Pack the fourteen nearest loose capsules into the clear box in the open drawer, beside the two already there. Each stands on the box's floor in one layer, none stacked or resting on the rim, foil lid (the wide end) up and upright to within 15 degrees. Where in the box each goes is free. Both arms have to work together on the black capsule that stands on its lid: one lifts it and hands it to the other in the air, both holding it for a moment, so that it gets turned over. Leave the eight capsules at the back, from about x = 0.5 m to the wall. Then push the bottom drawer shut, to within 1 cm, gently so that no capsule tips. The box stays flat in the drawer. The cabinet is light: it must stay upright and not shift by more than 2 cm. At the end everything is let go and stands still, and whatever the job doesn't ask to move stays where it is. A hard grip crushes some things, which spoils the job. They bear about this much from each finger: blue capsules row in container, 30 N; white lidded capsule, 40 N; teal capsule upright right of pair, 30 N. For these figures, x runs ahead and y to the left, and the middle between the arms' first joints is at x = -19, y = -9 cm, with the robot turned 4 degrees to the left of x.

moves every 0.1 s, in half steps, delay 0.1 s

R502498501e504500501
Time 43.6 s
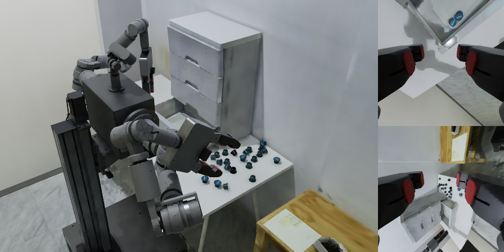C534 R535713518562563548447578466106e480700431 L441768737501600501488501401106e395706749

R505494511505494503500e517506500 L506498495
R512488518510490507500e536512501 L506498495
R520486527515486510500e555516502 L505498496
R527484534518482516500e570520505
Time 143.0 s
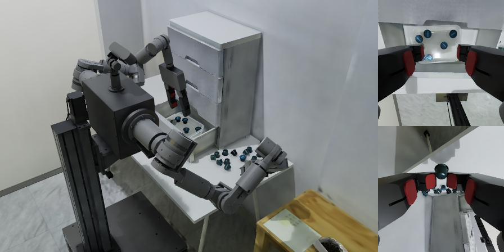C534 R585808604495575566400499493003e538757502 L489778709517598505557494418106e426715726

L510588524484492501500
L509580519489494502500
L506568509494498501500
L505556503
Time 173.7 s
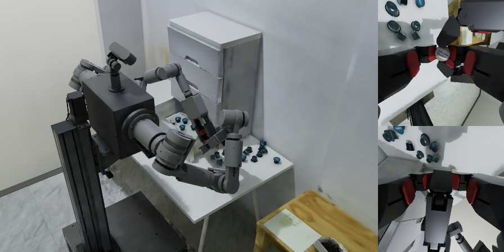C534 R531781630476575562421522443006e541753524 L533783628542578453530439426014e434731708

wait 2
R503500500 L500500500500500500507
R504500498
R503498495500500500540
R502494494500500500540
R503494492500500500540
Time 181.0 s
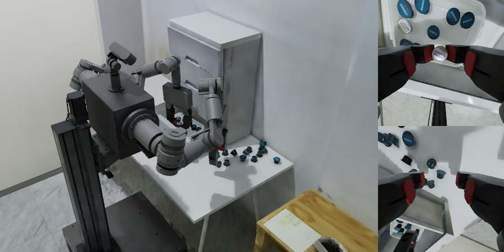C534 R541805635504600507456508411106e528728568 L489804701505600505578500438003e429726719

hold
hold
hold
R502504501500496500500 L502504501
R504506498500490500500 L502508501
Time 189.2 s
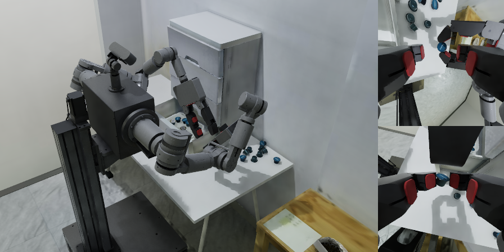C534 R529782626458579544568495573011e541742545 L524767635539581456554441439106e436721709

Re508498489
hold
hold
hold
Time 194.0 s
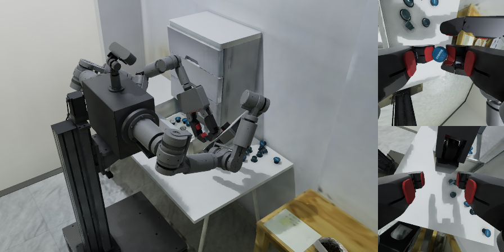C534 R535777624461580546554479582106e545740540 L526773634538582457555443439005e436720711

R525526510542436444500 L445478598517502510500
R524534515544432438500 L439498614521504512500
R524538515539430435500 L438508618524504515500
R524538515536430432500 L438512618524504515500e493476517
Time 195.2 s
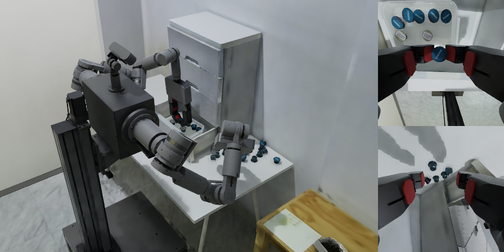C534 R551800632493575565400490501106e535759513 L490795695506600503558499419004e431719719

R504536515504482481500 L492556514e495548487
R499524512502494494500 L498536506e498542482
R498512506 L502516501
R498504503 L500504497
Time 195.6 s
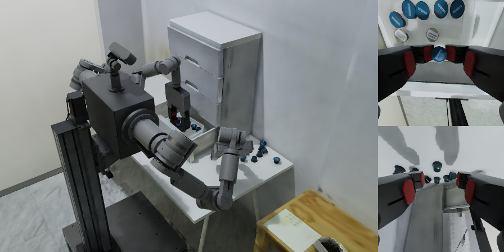C534 R551806634495575566400499493106e533761510 L488804698504600505558502418004e430726718

hold
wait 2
R499504504 L502506501
R501512506 L502510501
R500526510 L502518501
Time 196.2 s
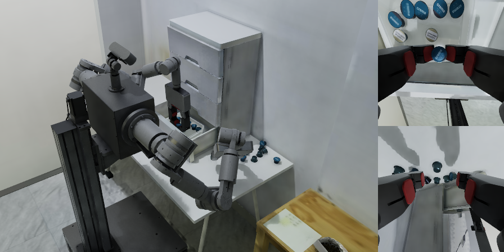C534 R552807635495575566400499493106e532762510 L489804698505600505558501418004e430727717

R498536513 L499528502
R497538515 L500534503e493530490
R500536514 L500534503e495532487
R499528512 L502530501
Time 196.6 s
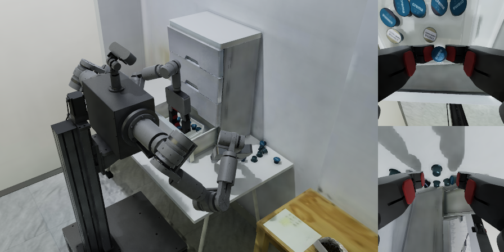C534 R552814638495575566400499493106e530764510 L489811699505600506558502418004e428731717

R499522509 L500526500
R498512506 L500518500
R500506503 L500512500
R500502503500500500495 L507504505
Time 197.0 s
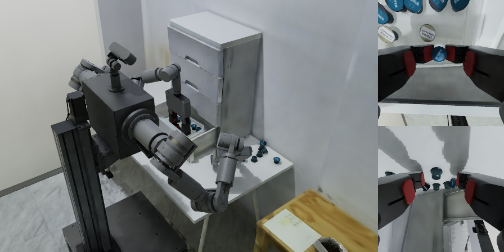C534 R551817639495575566400499493106e528765511 L490814698505600505557501418004e428733716

R500502500500500500495 L510500507
R499502502500500500492 L511500508500502500500e507500490
R499502502500500500492 L513498509e507500490
R500500500500500500492 L516498512500502500500
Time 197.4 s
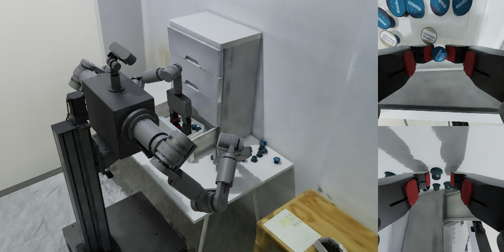C534 R551817639495575566400499493093e528765511 L491815701505600505557502418004e428733716

R499502502500500500492 L517498514
R499504504500500500492 L518498516500504500500
R499504504500500500492 L521498515
R500504503500500500492 L523498516500504500500
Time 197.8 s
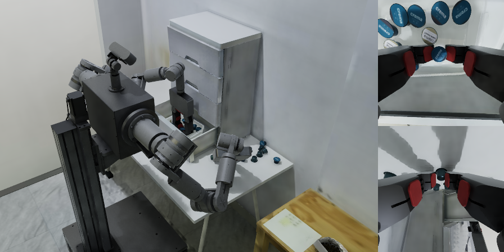C534 R551817640495575566400499493058e528765511 L495815704504600505555502417004e430730715

R497502505500500500492 L523496516
R498500503500500500492 L521496515501502498500
R499502504500500500492 L520498514502504497500
R499504504500500500494 L515498513507504493500
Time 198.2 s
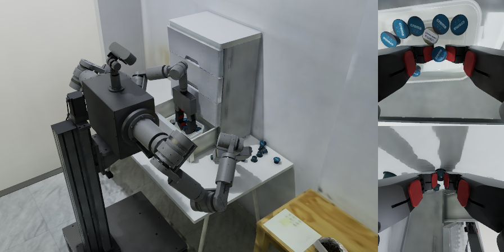C534 R551818640495575566400499493024e528765511 L499814707506600505553502415003e431728715

R499502502500500500492 L514498512510502490500
R500502500500500500495 L510500510509500491500
L509502509507500493500
R500496497 L507500505503502495500
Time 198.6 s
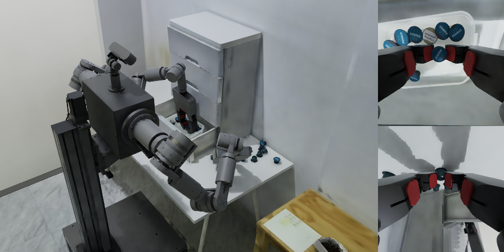C534 R551818640495575566400499493009e528765511 L503813708512599511552503415003e430730715

R501488496 L505500503502502497500
R501474491500500500506 L492500497497498505500e508500489
R500464486 L482502487488496514500e519482484
R501476491 L487502491490498510500
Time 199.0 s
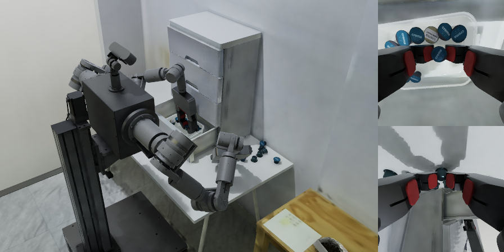C534 R551814639495575566400499493004e529764511 L500814709508599509553503415003e430731715

R500494497 L499498494
hold
hold
hold
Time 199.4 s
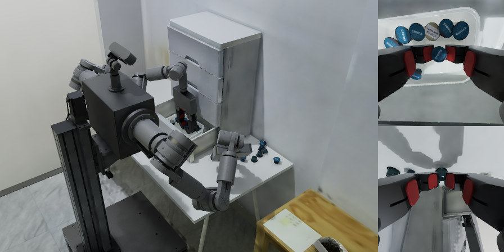C534 R551812639495574567400500493004e530763511 L500814708507599508553503415003e431729714

R503486492 L485502490498498503500
R502472487 L472502480495496507500
R501474488 L466502476497494505500
R500482493 L464504475
R501492496 L467504477500496500500
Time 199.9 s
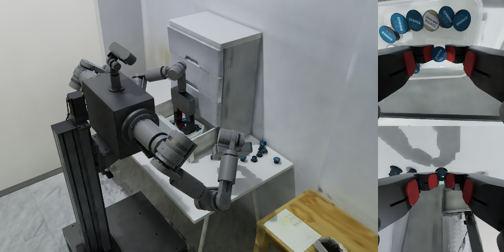C534 R551808636495575566400499493004e532762510 L495814702505600505555501417003e430731714

L472504480
L480502491500496500514
L485502497500496500506
L493500500500498500504
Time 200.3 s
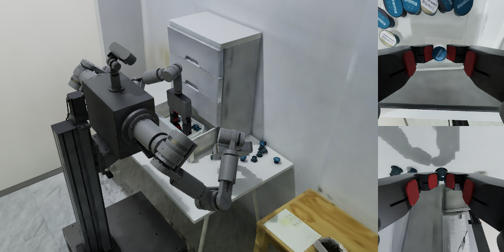C534 R551808636495575566400499493004e532762510 L490814700505600505557501418031e428735714

L498498499500500500495
L500498500500500500521
L500500500500500500518
L500498500500500500511
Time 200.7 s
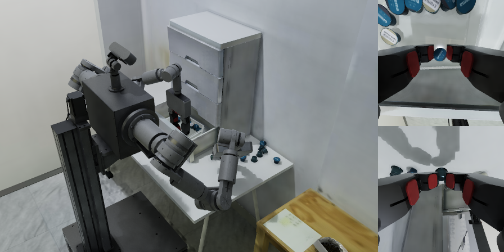C534 R551808636495575566400499493004e532762510 L490814700504600505558502418031e428735714

L500498500500500500519
L500496500500500500518
L498494499500500500519
L498482499500500500505
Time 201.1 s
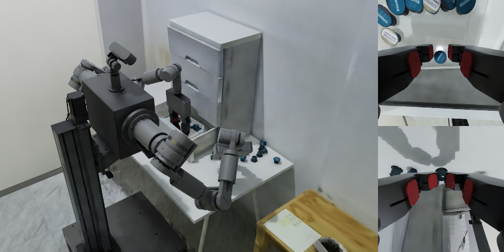C534 R551808636495575566400499493004e532762510 L489814700504600505558502418045e428735714

L498470499500500500509
L498450499500500500507
L497434498
L496416495498500499505e518440513
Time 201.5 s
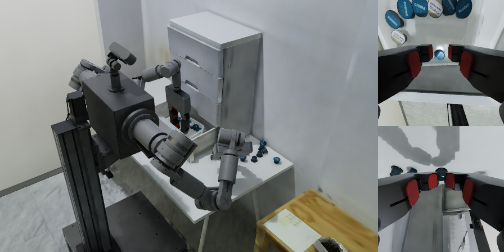C534 R551808636495575566400499493004e532762510 L489805700504600506558502419043e430729715

L496404495500500500516e518426516
L496394509503502495505
L494390523507504490521
L492398531508506489526
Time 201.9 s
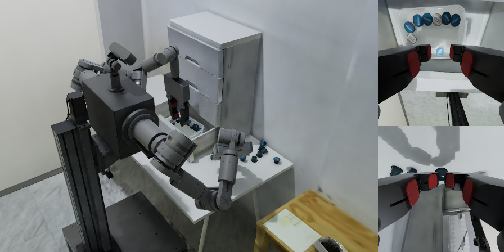C534 R551808636495575566400499493004e532762510 L488783701508599507557501418049e432717718

L492410536509506487536e488446534
L491434533508504489523e483456534
L491450526507502490513
L494472515505502493506
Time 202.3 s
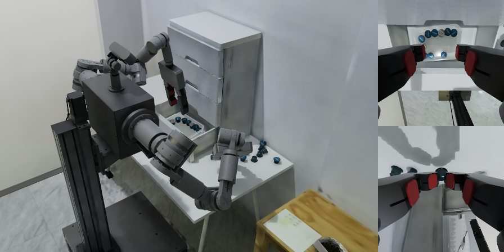C534 R551808636495575566400499493004e532762510 L487769707516598512554501416106e431709722

L497486508
L499496504
Le495490507
Le495490507
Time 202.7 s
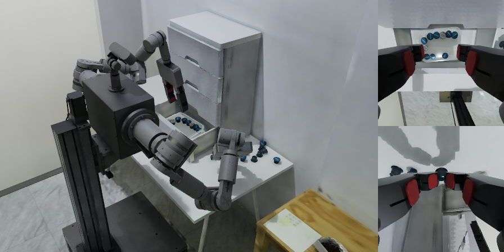C534 R551808636495575566400499493004e532762510 L486767708518598513554501416106e430708723

hold
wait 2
R500504503
R499510504
R499522509
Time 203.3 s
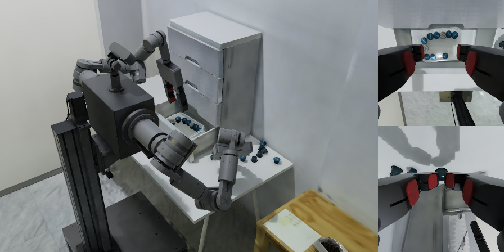C534 R552808636495575566400499493004e531762510 L486767708518598513554501416106e430707724

R501530513
R498536513
R498534513
R499528512
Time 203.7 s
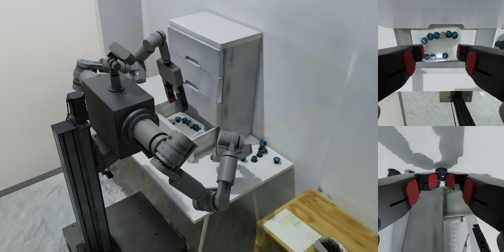C534 R551814638495575566400499493004e530763511 L486767708518598513554501416106e430707724

R500520507
R499512504
R500508503
R500502503500500500514
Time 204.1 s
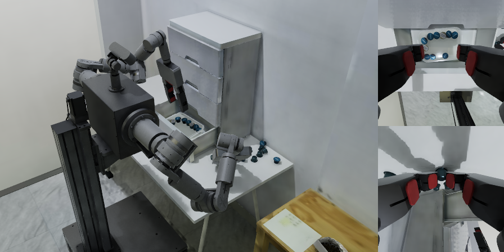C534 R551818640495575566400499493004e528764511 L486767708518598513554501416106e430707724

R500500500500500500506
R500498500500500500504
hold
R500500500500500500524
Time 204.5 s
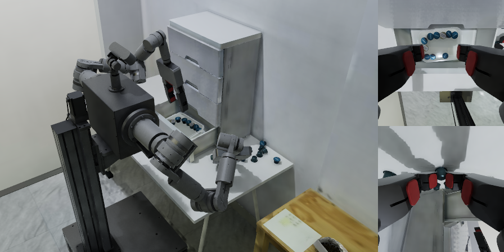C534 R551818640495574567400499493020e528764511 L486767708518598513554501416106e430707724

R498500499500500500509
R501498498500500500517
R500498500500500500523
R500496497500500500524
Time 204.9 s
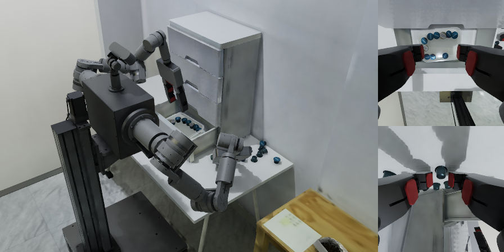C534 R551818640495574567400499493038e529764511 L486767708518598513554501416106e430707724

R500492497500500500530
R500480493500500500540
R501472488500500500539
R503460485500500500519
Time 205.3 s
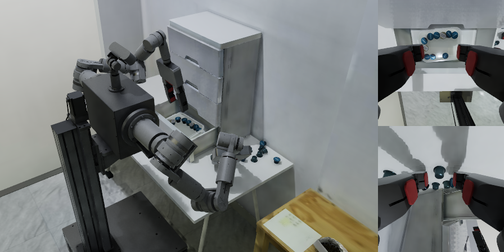C534 R551816639495575566400499493096e529764511 L486767708518598513554501416106e430707724

R503454482
R502462487
R501474488
R501486496
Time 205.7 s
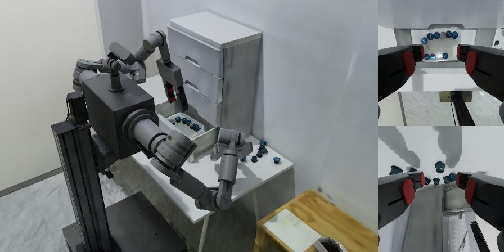C534 R551807636495575566400499493106e532762510 L486767708518598513554501416106e430707724

R501496498
hold
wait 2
L506510499502496501500
L512520501503494500500
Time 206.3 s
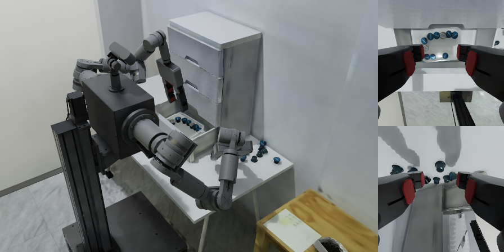C534 R551807636495575566400500493106e533761510 L486767709518597514555502416106e430708723

L527542504504490501500
L537564504508486503500
L545580505509482501500
L551586507509480501500
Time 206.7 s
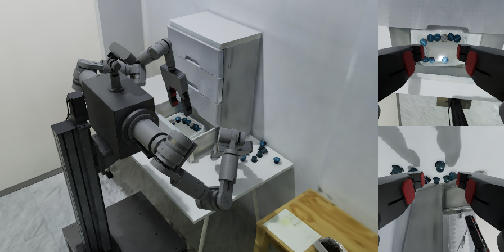C534 R551807636495575566400500493106e533761510 L493779710515597520563507422106e432712719

L546582508509482501500
L539574508507486500500e518548451
L526564509504492501500e508554461
L516554509
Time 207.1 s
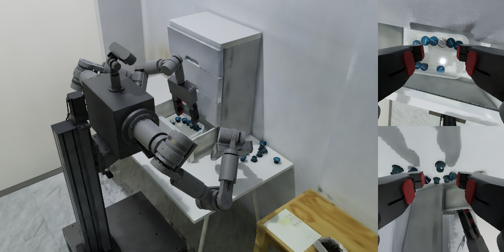C534 R551807636495575566400500493106e533761510 L501796712511596526570511430106e435720713

L507544510
L506538509
L503530507e495528489
L502522504e498528486
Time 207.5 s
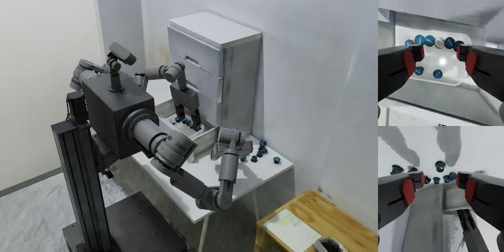C534 R551807636495575566400500493106e533761510 L503803714512596527570511430106e434725711

L500516507
L501510498
L498506496
L497502493
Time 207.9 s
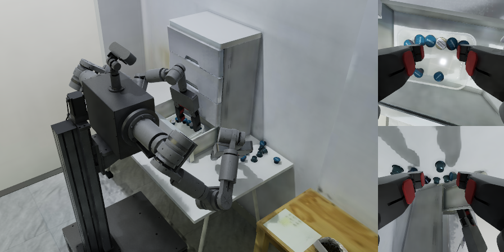C534 R551807636495575566400500493106e533761510 L502805714511596527571511430106e434728710

L494502491
L493502490
L494498491
L496492495e503506490
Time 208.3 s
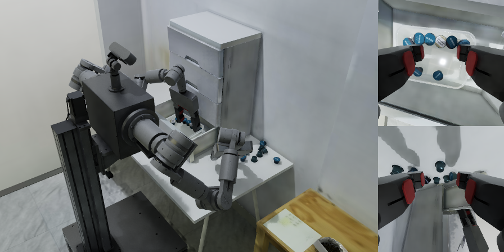C534 R551807636495575566400500493106e533761510 L501805713512596527571511430106e434729709

L495490504e501504496
L493486510
L488488524
L484492533
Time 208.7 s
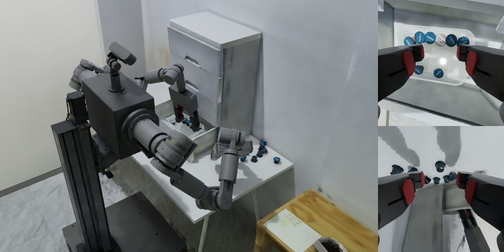C534 R551807636495575566400500493106e533761510 L500803713512596526570511430106e433730710

L481496538
L482496539
L488502531
L493508520
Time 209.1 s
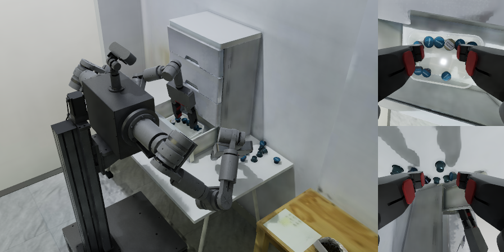C534 R551807636495575566400500493106e533761510 L497802721512596527570511430106e430730714

L499510509
L502512501
L504510498
L503508500
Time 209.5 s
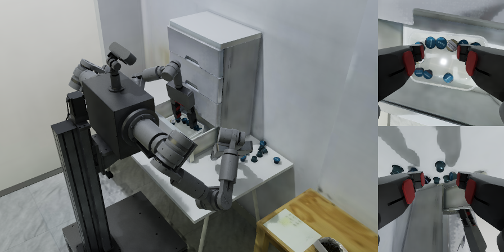C534 R551807636495575566400500493106e533761510 L497804721512596526570511430106e429731715

L503506500
Le503508490
L500492497e505504489
L497486498
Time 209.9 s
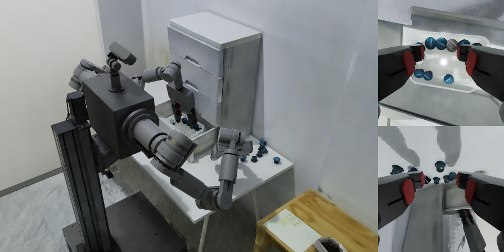C534 R551807636495575566400500493106e533761510 L497805722511596527571511430106e430731715

L496466492
L494450488
L488428479498504499500
L480414473496508499500
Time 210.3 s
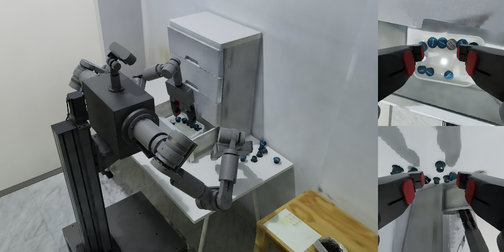C534 R551807636495575566400500493106e533761510 L495795720512596526570511429106e431727714

L473406469491516499500e505444523
L468402465490522497500e498436533
L467410464491522499500
L469416468491520499500
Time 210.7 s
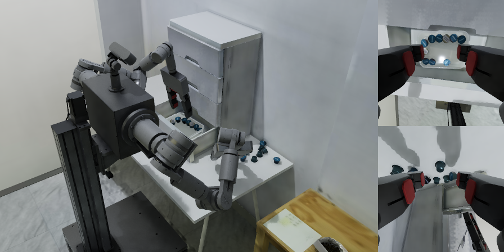C534 R551807636495575566400500493106e533761510 L490776712516597518560505420106e432717718

L479442478494514498500e491450526
L486464488497508498500e485454531
L492484494
L498496499
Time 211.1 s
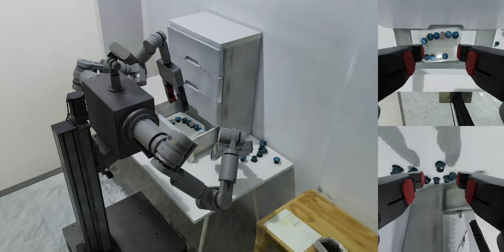C534 R551807636495575566400500493106e533761510 L486767708518597513554501416106e431710721

hold
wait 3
L505510503502498501500
L510520510504496501500
L523546519510494500500
